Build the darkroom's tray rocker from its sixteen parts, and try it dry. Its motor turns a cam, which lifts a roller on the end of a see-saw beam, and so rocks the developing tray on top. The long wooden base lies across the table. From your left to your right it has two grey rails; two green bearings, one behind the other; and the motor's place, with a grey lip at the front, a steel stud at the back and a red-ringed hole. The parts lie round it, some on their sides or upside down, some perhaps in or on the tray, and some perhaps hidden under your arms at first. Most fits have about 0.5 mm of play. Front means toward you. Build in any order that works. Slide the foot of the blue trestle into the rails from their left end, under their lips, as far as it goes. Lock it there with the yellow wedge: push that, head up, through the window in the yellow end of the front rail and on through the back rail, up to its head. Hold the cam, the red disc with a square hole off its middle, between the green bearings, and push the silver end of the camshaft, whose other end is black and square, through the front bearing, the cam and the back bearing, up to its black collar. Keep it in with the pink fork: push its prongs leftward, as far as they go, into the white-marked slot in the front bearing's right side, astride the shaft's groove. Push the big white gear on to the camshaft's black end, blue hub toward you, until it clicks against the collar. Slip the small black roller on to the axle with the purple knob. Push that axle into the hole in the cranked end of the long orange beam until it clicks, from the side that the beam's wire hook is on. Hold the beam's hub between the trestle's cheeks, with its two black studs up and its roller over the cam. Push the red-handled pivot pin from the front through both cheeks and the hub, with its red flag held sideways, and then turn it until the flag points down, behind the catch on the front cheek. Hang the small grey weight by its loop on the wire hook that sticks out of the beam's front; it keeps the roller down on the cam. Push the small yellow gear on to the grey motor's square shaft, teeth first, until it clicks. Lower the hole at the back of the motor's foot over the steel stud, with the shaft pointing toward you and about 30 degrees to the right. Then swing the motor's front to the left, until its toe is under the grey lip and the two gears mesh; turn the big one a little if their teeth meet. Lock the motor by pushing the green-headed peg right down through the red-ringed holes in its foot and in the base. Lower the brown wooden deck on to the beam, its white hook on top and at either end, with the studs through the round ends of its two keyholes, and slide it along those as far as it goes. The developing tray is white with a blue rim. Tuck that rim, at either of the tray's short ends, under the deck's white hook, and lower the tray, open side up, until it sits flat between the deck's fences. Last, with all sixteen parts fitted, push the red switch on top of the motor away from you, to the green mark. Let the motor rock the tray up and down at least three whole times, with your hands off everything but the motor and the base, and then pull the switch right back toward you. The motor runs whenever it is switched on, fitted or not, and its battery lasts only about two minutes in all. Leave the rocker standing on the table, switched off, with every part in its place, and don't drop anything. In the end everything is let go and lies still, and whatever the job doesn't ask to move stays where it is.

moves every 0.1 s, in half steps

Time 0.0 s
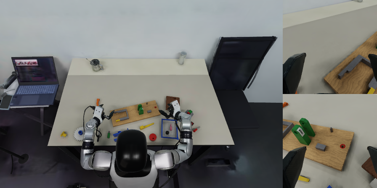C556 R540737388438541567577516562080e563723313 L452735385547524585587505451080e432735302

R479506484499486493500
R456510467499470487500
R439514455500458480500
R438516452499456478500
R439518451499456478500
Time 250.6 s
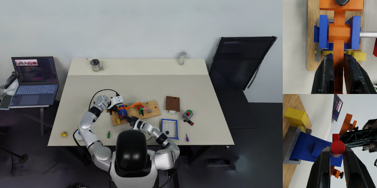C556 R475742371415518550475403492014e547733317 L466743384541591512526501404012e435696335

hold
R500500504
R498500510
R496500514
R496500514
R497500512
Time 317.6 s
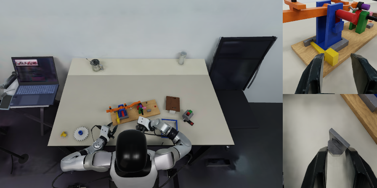C556 R497755359432571519527500596021e560720320 L463748362547518587588500453033e417715294

R481484566497550497490
R479482565498548499490
R486484564497548497490
R497490545497534497490
R500494539497526497490
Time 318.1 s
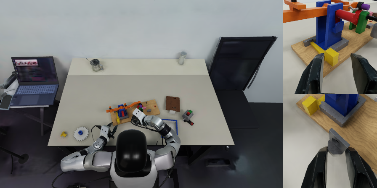C556 R492752371442572538555500584021e548724327 L463748362547518587588500453033e417715294

R497494536499522497490
R489492534500520500490
R494494528500516500490
R499496522500510500490
R498496519501506498490
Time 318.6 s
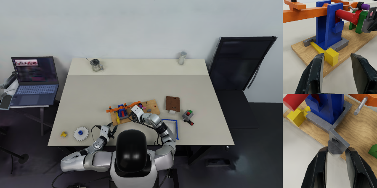C556 R491751377446573543564501577021e543725329 L463748362547518587588500453033e417715294

R496496518
R494494519501504498490e497484516
R494496519e498482514
R487498514
R491500509
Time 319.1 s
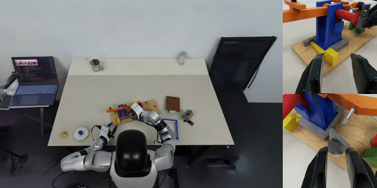C556 R491751380449573545566500575021e542722331 L463748362547518587588500453033e417715294

R494498504
R496496500
R496496500
R496496500
R496496500
R496496500
R496498500
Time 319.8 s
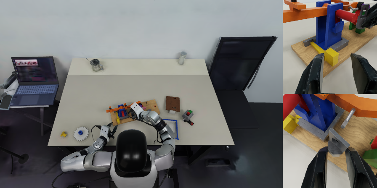C556 R490751381449573545566500575021e542722332 L463748362547518587588500453033e417715294

hold
hold
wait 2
R498498504
R495496506
R493494510
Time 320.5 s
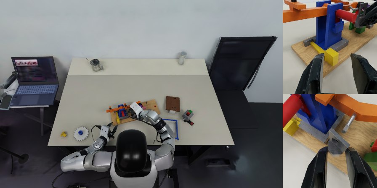C556 R489750381448573545565500576021e541721332 L463748362547518587588500453033e417715294

R493496510
R497500512
R499502513
R499502513
R499502513
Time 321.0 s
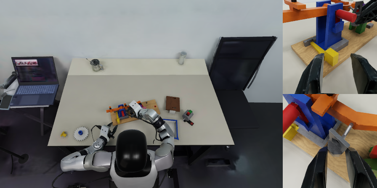C556 R488749383448573545565500576021e540720334 L463748362547518587588500453033e417715294

R499504513
R500506511
R500508511
R500508511
R500508509
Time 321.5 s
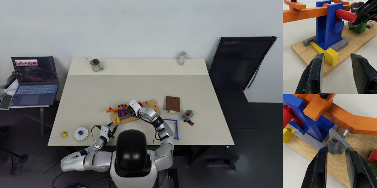C556 R487751385448573544566501576021e539719335 L463748362547518587588500453033e417715294

R501508507
R502508505
R501510503
R501506503
R502506501
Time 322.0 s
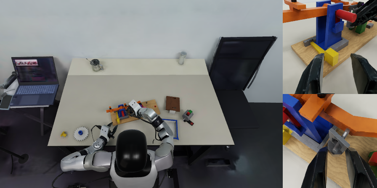C556 R487752386448573545565500576021e538719335 L463748362547518587588500453033e417715294

R504506500
R503504499
R504504500
R503504499
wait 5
R500502500
R500504500
R500504500500500500517
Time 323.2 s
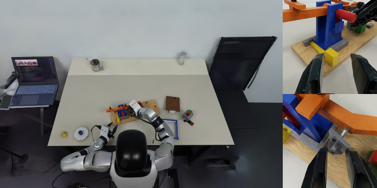C556 R487752386448573545566500575022e539720334 L463748362547518587588500453033e417715294

R500504500500500500516
R500504500500500500513
hold
hold
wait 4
R510486492
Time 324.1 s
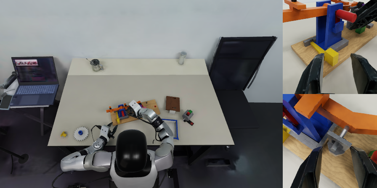C556 R487753387448573545566500575035e539720334 L463748362547518587588500453033e417715294

R519474482
R529458474
R531448470
R544458476505516504500
R551470479511530509500
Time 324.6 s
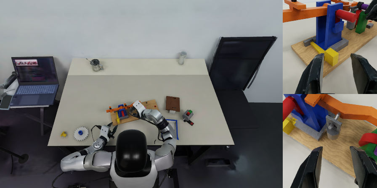C556 R494746382450572547568499574035e544720332 L463748362547518587588500453033e417715294

R561474486517540512540
R563468491521540512540e520540452
R564468494522542510527e521532453
R562474489519540511508
R556472488520540514500
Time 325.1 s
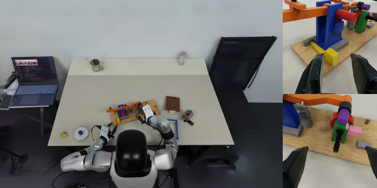C556 R509743379465561571589498546075e547731319 L463748362547518587588500453033e417715294

R558472489521540512500
R566476490518542508500e517518453
R572480491515544507500e522510455
R578488493506542505500
R578494493499542506500
